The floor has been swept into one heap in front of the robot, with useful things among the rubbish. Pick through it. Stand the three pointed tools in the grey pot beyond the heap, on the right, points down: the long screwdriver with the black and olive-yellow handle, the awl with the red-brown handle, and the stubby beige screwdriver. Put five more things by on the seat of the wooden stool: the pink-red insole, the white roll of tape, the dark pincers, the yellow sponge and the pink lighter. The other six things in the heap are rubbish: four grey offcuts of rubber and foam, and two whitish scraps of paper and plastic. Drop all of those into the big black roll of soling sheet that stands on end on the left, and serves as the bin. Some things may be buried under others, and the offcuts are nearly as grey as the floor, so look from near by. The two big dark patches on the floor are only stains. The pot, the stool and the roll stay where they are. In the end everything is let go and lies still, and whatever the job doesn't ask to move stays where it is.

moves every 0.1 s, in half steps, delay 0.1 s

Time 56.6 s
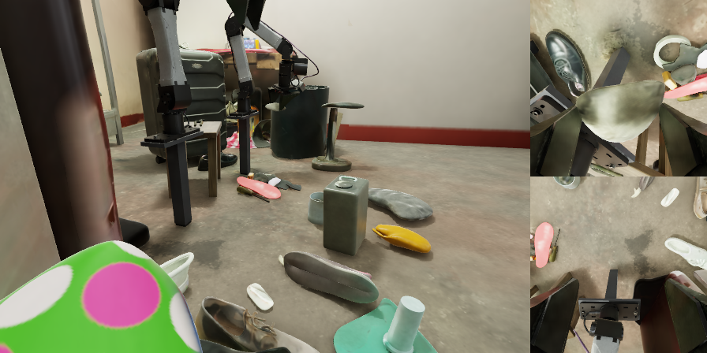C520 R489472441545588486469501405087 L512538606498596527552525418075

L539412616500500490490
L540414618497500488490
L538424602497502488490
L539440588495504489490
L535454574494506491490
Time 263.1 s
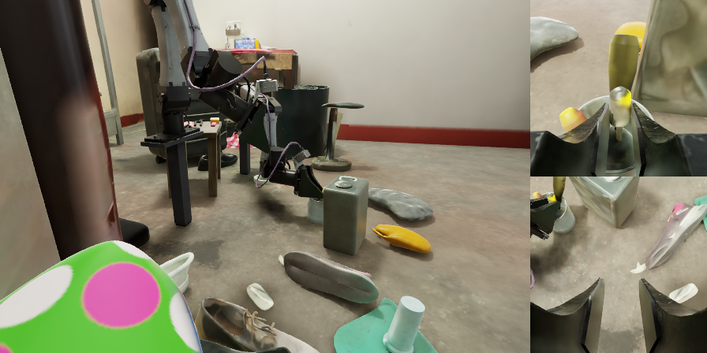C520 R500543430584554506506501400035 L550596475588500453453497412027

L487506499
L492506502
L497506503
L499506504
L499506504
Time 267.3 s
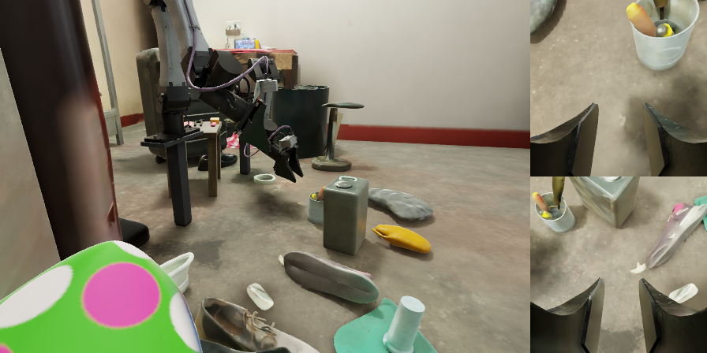C520 R500543430584554506506501400035 L531593510575544450437520425043

L507438511498510517500
L502444518503512520500
L505448511500510516500
L505448513502510516500
L502452518506512517500
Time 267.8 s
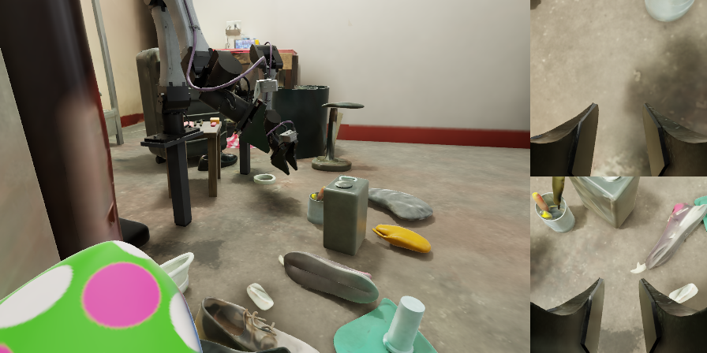C520 R500543430584554506506501400035 L526591522563561453430520431043

L504454518505512513500
L505456523507514515500
L502460528510516516500
L501462524509514512500
L502462528509516514500
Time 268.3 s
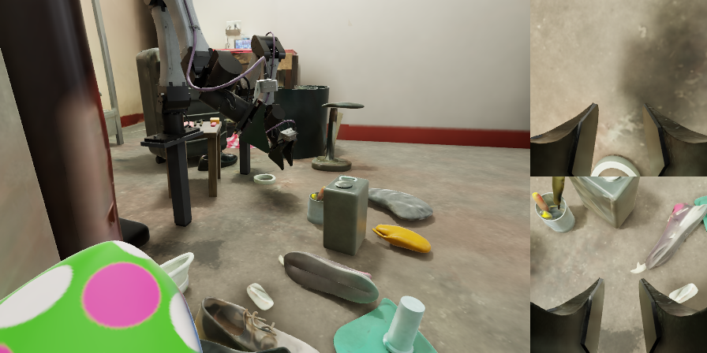C520 R500543430584554506506501400035 L522590535550576459423518439043

L497466533512518516500
L502468528509516512500
L501468533511518514500
L498472537514520517500
L503470530509516514500
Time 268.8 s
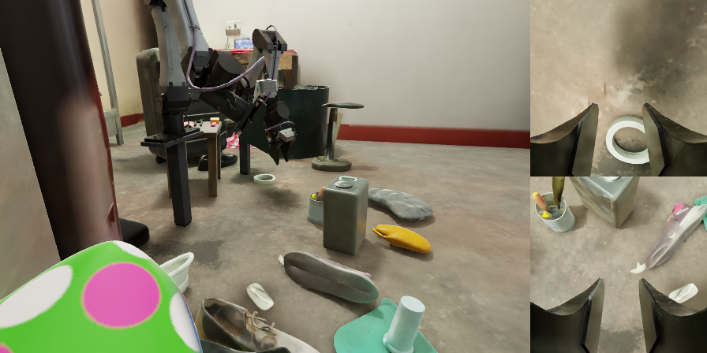C520 R500543430584554506506501400035 L517590547536588468416515448043

L502474536512516516500
L496478546516520517500
L498476537513516513500
L496478544516518515500
L495480548518518516500
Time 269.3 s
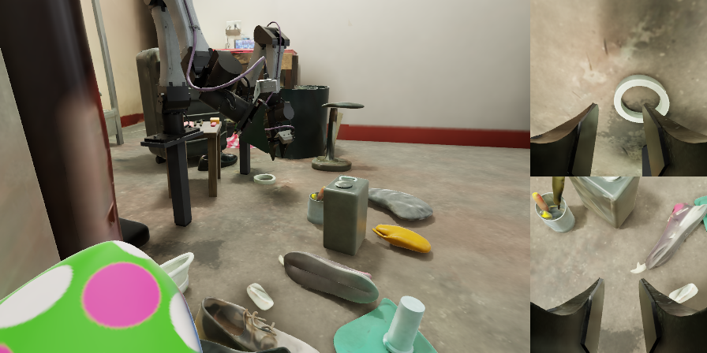C520 R500543430584554506506501400035 L513590559522595479411511456043

L501480539515516513500
L498482546518516514500
L499482541516516515500
L502484536513514513500
L509496522509512510500
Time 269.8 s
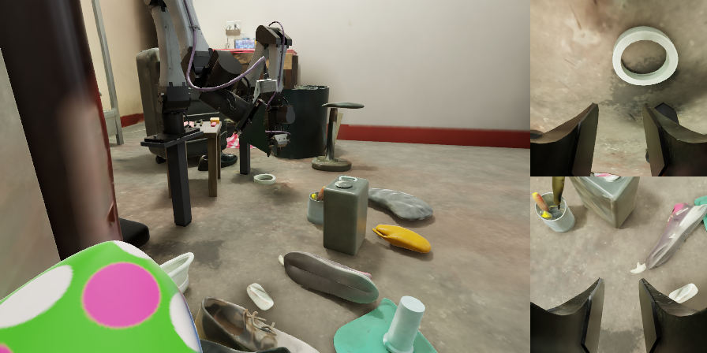C520 R500543430584554506506501400035 L508590573507600495406505466043

L512508508503510505500
L516518498501508504500
L517520494500506502500
L525514486
L532512480493502495500
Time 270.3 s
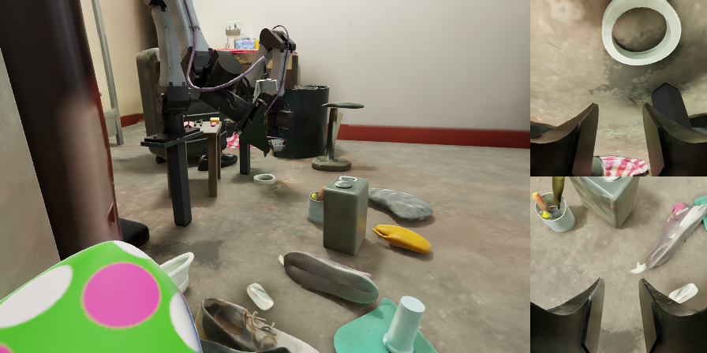C520 R500543430584554506506501400035 L504593580499600504404500472043

L536512477493500495500
L536514477492500494500
L536512477492500494500
L536508477490500494500
L537504475490500492500
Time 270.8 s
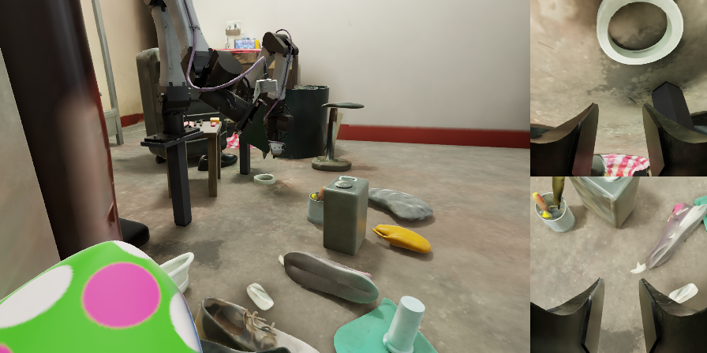C520 R500543430584554506506501400035 L503596581496600506404498473043

L538500471490500492500
L538498469490500492500
L536498471490500492500
L535498473490500492500
L528498479492498494500
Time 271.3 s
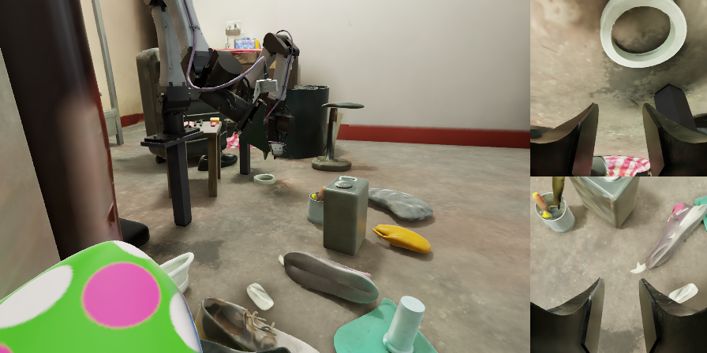C520 R500543430584554506506501400035 L505597581497600505404499474043

L521498483493498495500
L513496487495500497500
L508496490
L505496493
L505496493
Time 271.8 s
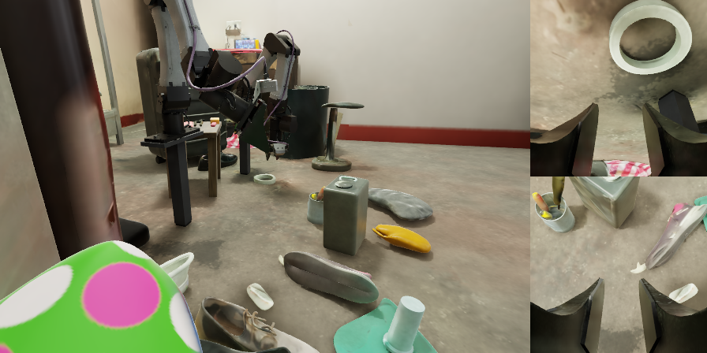C520 R500543430584554506506501400035 L507597579499600503404500473043

L505496493
L505496495
L505496495
L502498498
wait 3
L500530500
L500560500
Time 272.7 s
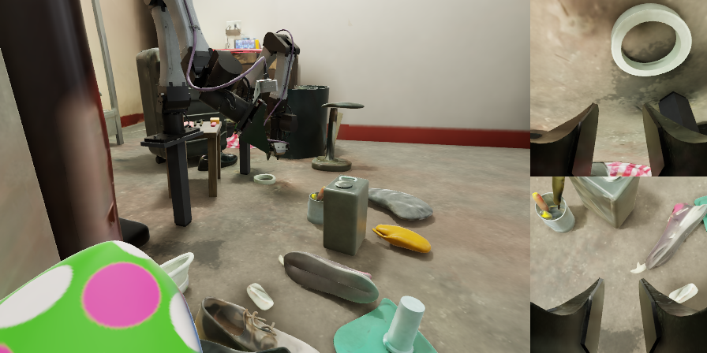C520 R500543430584554506506501400035 L508596578500600502404500473043

L497564503
L488574511
L488576511
L491578506
L490572509
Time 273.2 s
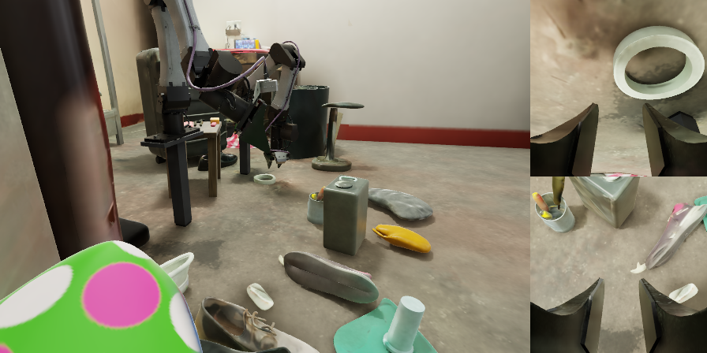C520 R500543430584554506506501400035 L509608577500600501404501473043

L488546511
L488528511
L485516514
L483514516
L480514519505500505500
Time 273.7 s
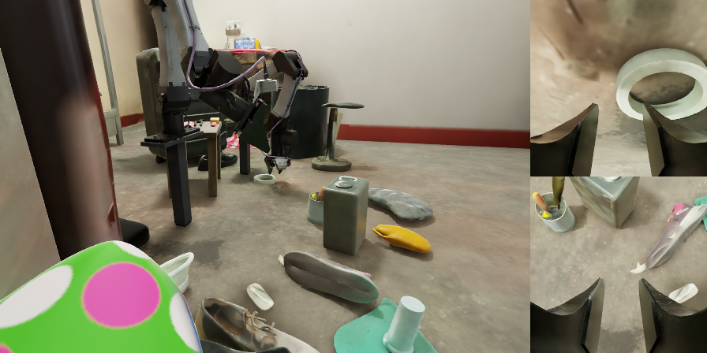C520 R500543430584554506506501400035 L510614576502600500404502473043

L480514519505500505500
L481520517505500505500
L488522511
L495524505
L500524500
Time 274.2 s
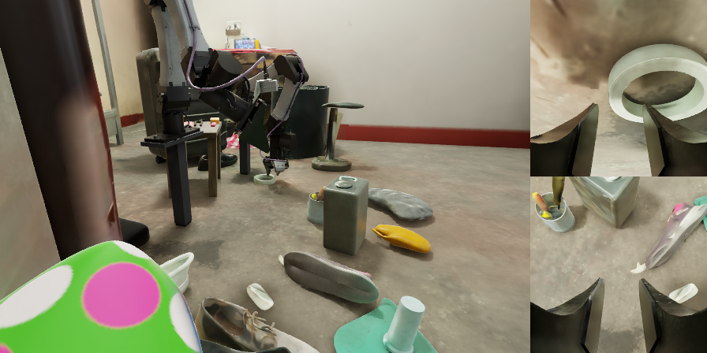C520 R500543430584554506506501400035 L508617578499600502404500473043

L498526500
L498526502
L497518503
L497508503
L498502500500500500460
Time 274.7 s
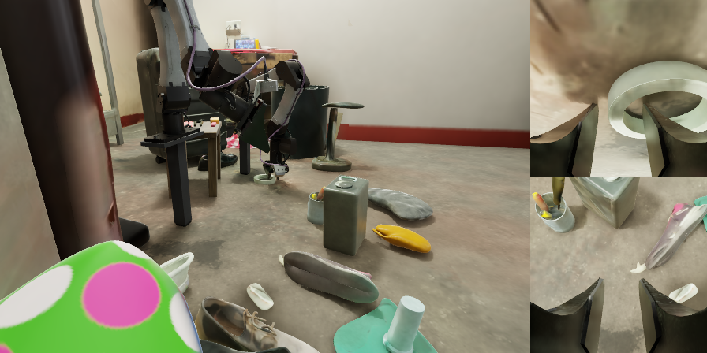C520 R500543430584554506506501400035 L508621578500600502404500473043

L498500500500500500460
L498500502500500500474
L497500503500500500476
L498502502500500500476
L500502500500500500476
L500490500
L500476500
L500456500
L500436500
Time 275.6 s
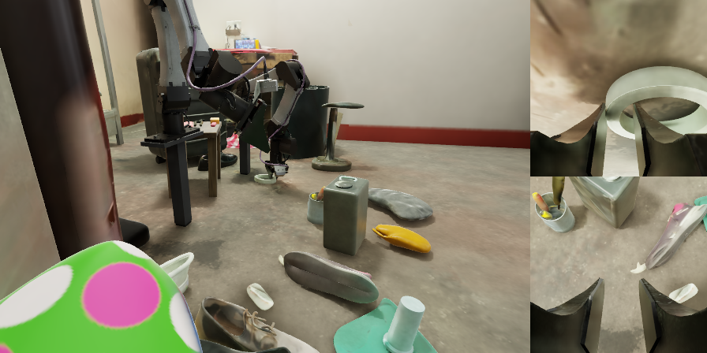C520 R500543430584554506506501400035 L508621578500600501404500473025

L502412500
L502400500
L495388505
L489380513505500505490
L482412519508500506490
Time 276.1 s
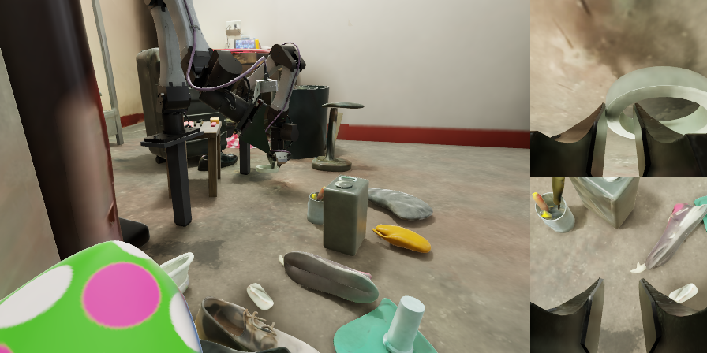C520 R500543430584554506506501400035 L511605575504600498404503473025

L478448521508500508490
L475480524510500510490
L475488524510500510490
L480488521508500508490
L482488519508500506490
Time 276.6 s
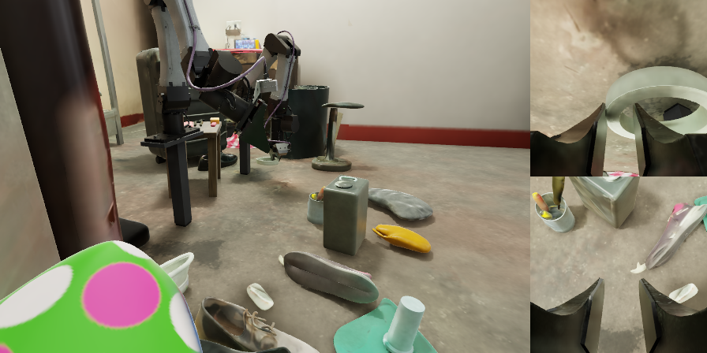C520 R500543430584554506506501400035 L510598576503600498404502473025

L487488513505500505490
L494490508
L502492500
L505496497
L503498497
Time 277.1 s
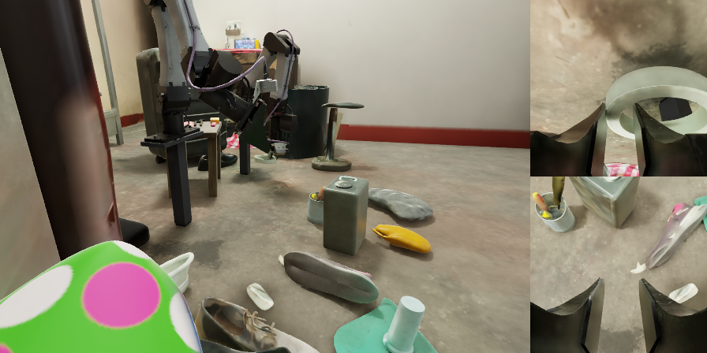C520 R500543430584554506506501400035 L508597578500600501404500473025

hold
hold
L499472494
L497442486
L480414466500498502490
L458404450
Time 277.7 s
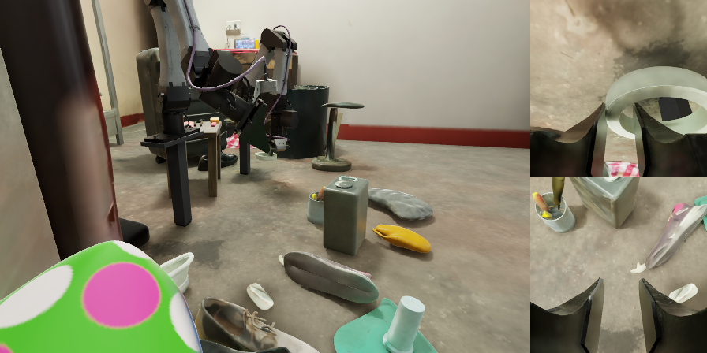C520 R500543430584554506506501400035 L509591576501600500404501474025

L434404443506496509490
L421406442509492512490
L424404437509488514490
L425402431509486514490
L422400436509484514490
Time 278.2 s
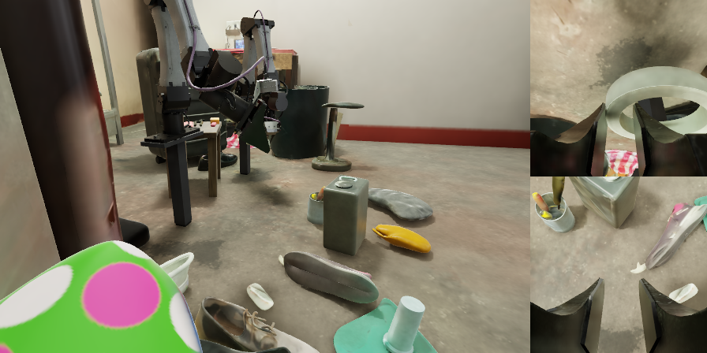C520 R500543430584554506506501400035 L500573564501600499402501478025

L417396441511484514490
L407396454511484512490
L400398459511484512490
L401416471508484508490
L406434476508484506490
